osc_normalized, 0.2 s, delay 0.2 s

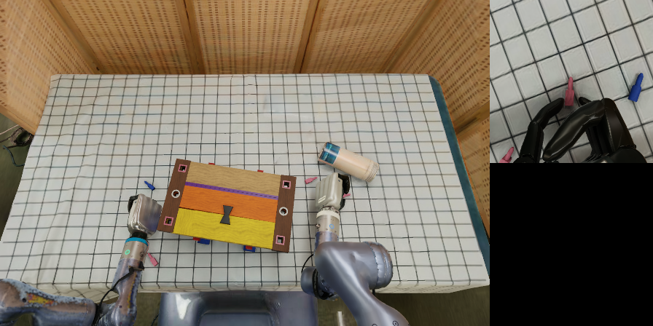R 439 -310 17, 4 -44 -90, 98 18 -4, 22, tips -21 100 107, -40 121 134, -40 85 90, -52 87 72, -66 87 59. L 376 286 14, 8 33 -94, 94 -34 -4, 21, tips 15 97 107, 39 117 135, 33 85 81, 45 87 64, 61 89 53. Camera 204 -32 850, 37 1 -93, 1 -100 -1

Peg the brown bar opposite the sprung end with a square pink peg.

[-0.001, 0.004, -0.017, 0.000, 0.000, 0.000, 0.47, 0.000, 0.000, 0.000, 0.000, 0.000, 0.000, 0.000, 0.000, 0.000, 0.000, 0.000, 0.000, 0.000, 0.000, 0.000, 0.003, 0.000, -0.012, 0.000, 0.000, 0.000, 0.47, 0.000, 0.000, 0.000, 0.000, 0.000, 0.000, 0.000, 0.000, 0.000, 0.000, 0.000, 0.000, 0.000, 0.000, 0.000]
